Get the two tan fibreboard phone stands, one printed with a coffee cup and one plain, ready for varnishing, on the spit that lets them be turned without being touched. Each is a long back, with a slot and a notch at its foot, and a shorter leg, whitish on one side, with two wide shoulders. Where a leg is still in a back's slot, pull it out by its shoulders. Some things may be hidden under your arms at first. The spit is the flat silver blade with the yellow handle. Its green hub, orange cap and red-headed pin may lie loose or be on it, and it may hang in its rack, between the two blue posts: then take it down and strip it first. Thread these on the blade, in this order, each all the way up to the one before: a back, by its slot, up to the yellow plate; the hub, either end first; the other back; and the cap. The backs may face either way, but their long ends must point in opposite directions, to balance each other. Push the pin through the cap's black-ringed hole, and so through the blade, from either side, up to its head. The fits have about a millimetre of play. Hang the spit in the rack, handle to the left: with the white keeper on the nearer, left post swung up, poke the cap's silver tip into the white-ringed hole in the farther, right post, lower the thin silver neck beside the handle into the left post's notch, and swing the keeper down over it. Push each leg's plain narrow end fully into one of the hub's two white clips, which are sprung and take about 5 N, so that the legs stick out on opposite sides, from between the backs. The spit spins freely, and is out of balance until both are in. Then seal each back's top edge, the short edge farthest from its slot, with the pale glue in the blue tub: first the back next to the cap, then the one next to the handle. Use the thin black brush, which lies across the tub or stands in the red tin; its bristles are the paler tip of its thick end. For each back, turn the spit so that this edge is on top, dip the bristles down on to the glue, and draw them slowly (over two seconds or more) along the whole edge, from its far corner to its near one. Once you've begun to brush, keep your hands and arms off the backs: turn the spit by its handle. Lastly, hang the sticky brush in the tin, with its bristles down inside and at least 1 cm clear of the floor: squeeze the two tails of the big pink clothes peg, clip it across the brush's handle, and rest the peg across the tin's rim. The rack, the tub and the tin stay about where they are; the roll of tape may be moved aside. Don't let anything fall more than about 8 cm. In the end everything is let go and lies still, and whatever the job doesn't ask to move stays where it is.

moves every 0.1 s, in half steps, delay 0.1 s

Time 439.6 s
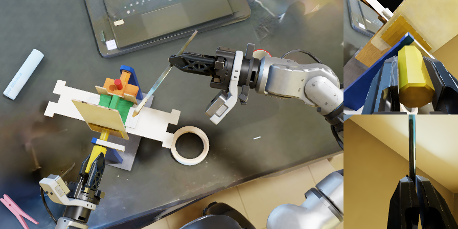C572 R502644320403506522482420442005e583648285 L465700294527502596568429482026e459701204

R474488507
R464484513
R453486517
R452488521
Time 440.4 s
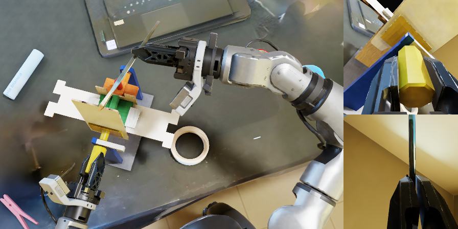C572 R486641322402505520484419443005e572650294 L465700294527502596568429482026e459701204

R466504519
R472504515
R479506512
R482504509
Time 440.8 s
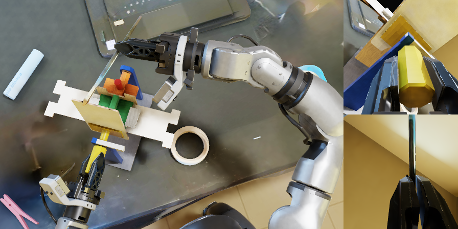C572 R479642325402506520483419444005e565651297 L465700294527502596568429482026e459701204

R485502508
R484500505
R489500504
R490500502
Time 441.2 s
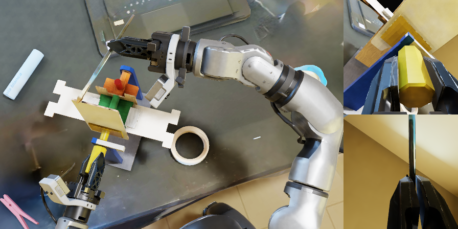C572 R477643326402507521482419444005e562651298 L465700294527502596568429482026e459701204

R487500503
R490500502
R496496500
R500494500
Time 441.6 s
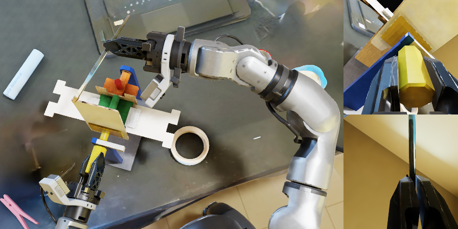C572 R475644327402507521482419444005e561652298 L465700294527502596568429482026e459701204

R501494498
R501494498
R499494497
R499494497
R499494497
R499494497
R499494497
R499494497
R499496497
R499496497
R499498497
R499498497
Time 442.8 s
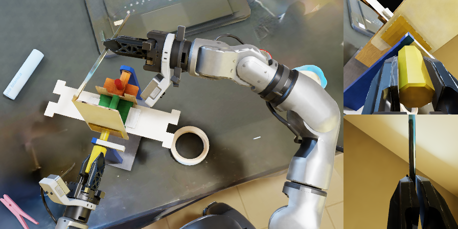C572 R475644327403507521482420443005e561651298 L465700294527502596568429482026e459701204

R499498497
R499498497
R499496497
R499498497
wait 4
R500502500
R500506500
R500508500
R502510501
